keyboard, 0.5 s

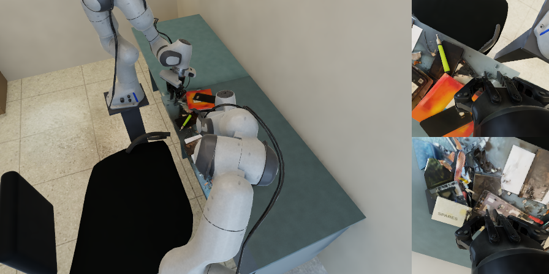R 100 1067 790, 6 100 -4, -67 8 74, 18. L -184 1063 1132, -24 95 -20, -76 -5 65, 34. Camera 1112, 0 78 63, 100 0 0

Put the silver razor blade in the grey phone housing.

R> f5 x18 L> x1
